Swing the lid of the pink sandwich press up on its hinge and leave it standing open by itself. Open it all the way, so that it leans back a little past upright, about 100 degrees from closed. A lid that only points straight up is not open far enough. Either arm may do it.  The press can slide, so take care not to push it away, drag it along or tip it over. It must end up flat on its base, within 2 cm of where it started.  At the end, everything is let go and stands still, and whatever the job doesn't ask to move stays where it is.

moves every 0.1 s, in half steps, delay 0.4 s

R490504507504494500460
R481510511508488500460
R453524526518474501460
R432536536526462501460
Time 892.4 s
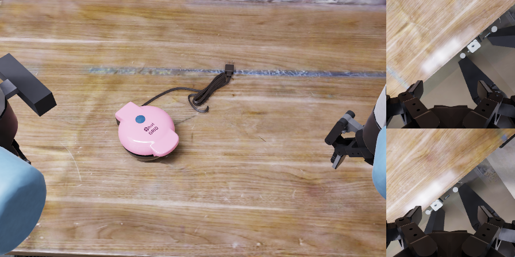C557 R562650323500600498572498430085 L437649327499600499571499429085

R406550551536448502460
R397556555540442502460
R391562560540440502473
R391564558540440500487
R393568558542438500500
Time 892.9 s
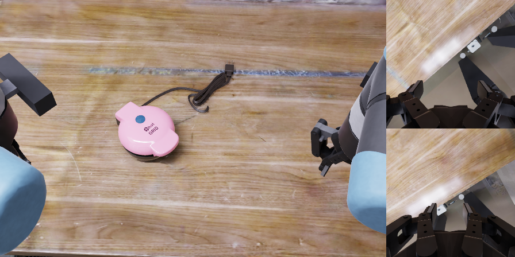C557 R551655330499599514585508448027 L437649327499600499571499429085

R395570555542438502500
R397572555542438502500
R397576555540438502499
R399582553540438500499
R402586551540438500499
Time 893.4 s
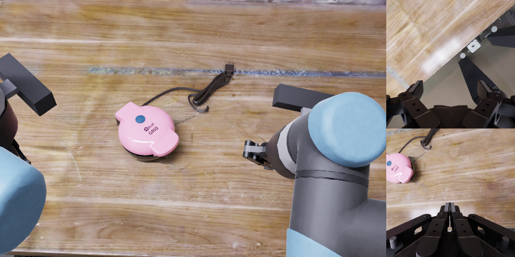C557 R527668344485589543598518498001 L437649327499600499571499429085

R414588544538442500499
R424586538536446502499
R445578527528456501499
R459570520524464501499
R479548511514476499499
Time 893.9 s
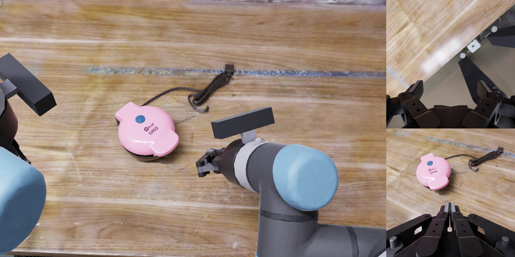C557 R507683356463574556589512544001 L437649327499600499571499429085

R486534507510484501499
R494514500504494500499
R498510498
hold
hold
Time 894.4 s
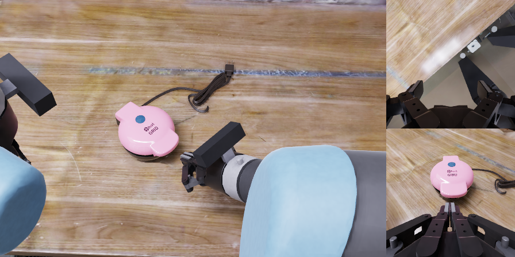C557 R497698362446562556572501569001 L437649327499600499571499429085

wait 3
R500512502500498502499
R498520506
R497538514504498506499
R495546520506498508499
R493556524507498510499
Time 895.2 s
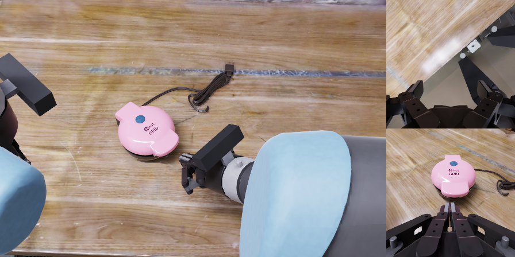C557 R497699362445561556571500570001 L437649327499600499571499429085

R489552527506498508499
R481542529504498506499
R476532531504498506499
R473516529
R475508525
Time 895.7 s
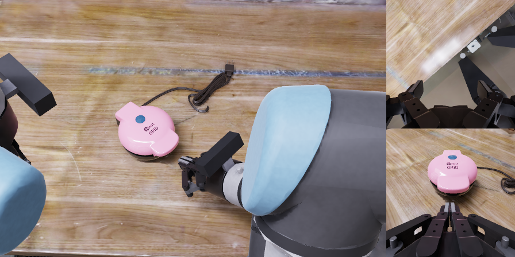C557 R496708366441557557570500572001 L437649327499600499571499429085

R481498517
R487500511
R494492504
R498484502
R500472502
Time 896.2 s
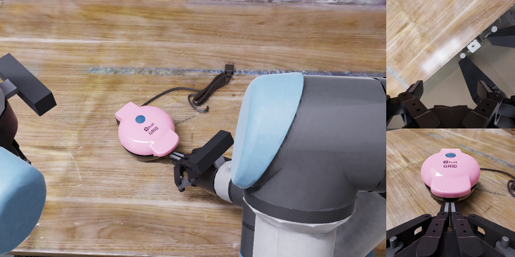C557 R490713372438553558569501572001 L437649327499600499571499429085

R498466502
R494454506
R490446509
R485436515498500498499
R481432519496500494499
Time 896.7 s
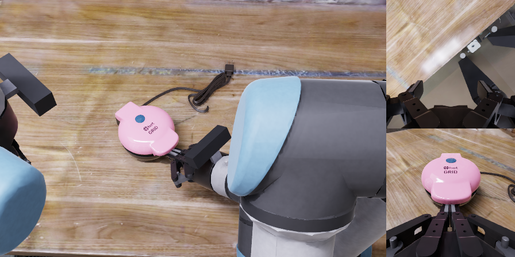C557 R490710373438553558569501572001 L437649327499600499571499429085

R473426527491500488499
R470424532487500485499
R462424538479500477499
R458428540472500469499
R452436545466500464499
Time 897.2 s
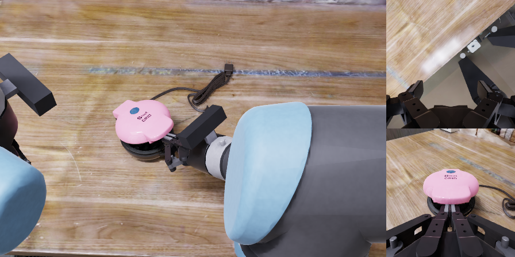C557 R487698375440556557569501572001 L437649327499600499571499429085

R450442547464500460499
R447452551464498460499
R443456553464498460499
R443468553464500462499
R443476553464500462499
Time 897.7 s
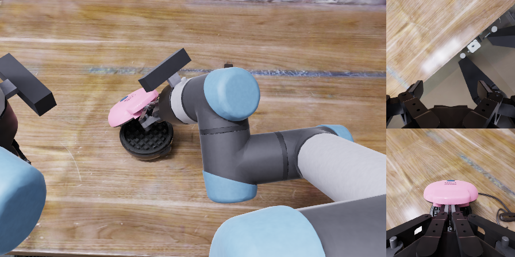C557 R478684384454578543569501572001 L437649327499600499571499429085

R446490549466500464499
R448496547468500468499
R456502540474500471499
R460504538477500475499
R469508528481500479499
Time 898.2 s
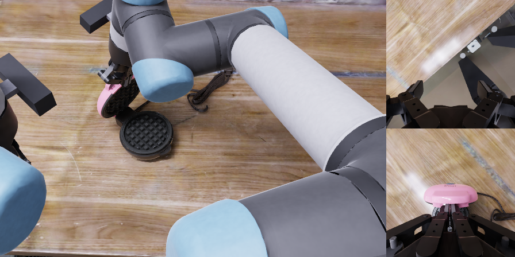C557 R466676396481597517569501572001 L437649327499600499571499429085

R475508523483500483499
R483508513489500489499
R487506511491500490499
R492504504
R496502502
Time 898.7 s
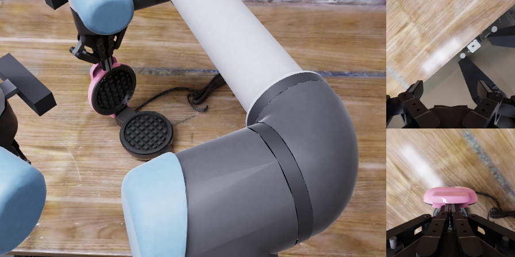C557 R457676404501600498569501572001 L437649327499600499571499429085

hold
hold
hold
R504494494
R509488489
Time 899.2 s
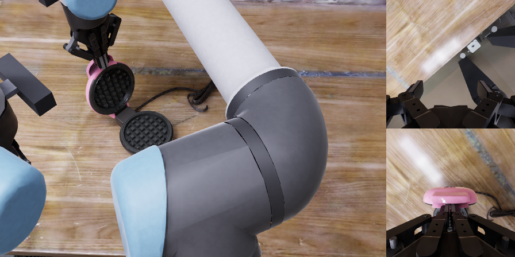C557 R455677406506600493569501572001 L437649327499600499571499429085

R519466481500500500540
R525448477502500502540
R529426474502500502540
R529418474502500500540
R525422479500500500540
R521432483500500500540
R514454491500500500535
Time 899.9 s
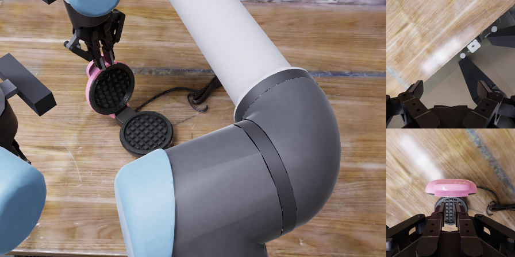C557 R458672403506600493569501572020 L437649327499600499571499429085

R510466495500500500524
R506482498502500500512
R504488498
R502492500
R500494500
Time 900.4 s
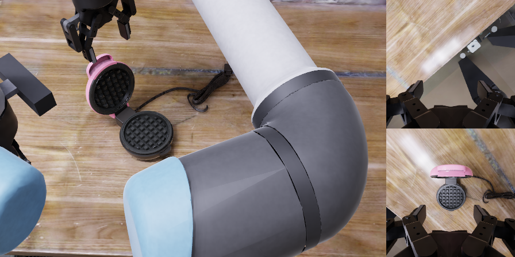C557 R462659399506600493569501572078 L437649327499600499571499429085

R500494500
R500494500
R502494500
R502496500
R502496500
R500496500
R500496500
R500496500
R502496500
R502496500
R500496500
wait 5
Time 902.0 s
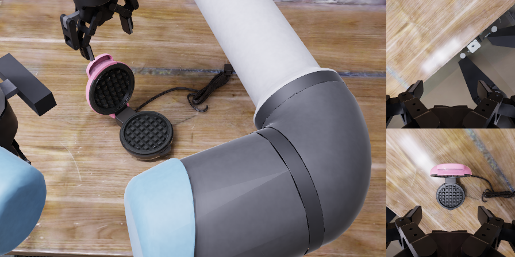C557 R463657398506600493569500572085 L437649327499600499571499429085

hold
hold
hold
hold
hold
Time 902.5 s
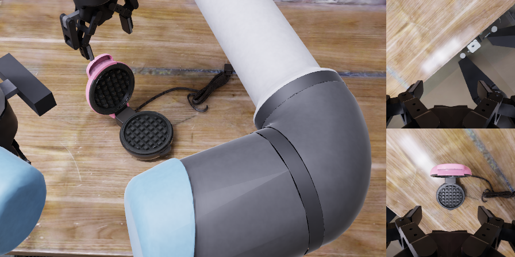C557 R463657399506600493569500572085 L437649327499600499571499429085

hold
hold
hold
hold
hold
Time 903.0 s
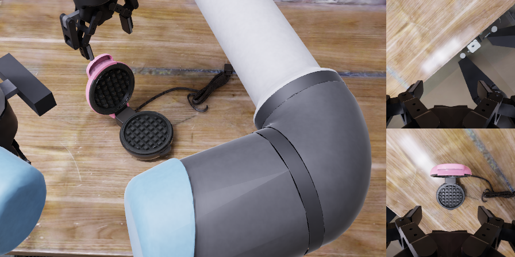C557 R463657398506600493569500572085 L437649327499600499571499429085

done
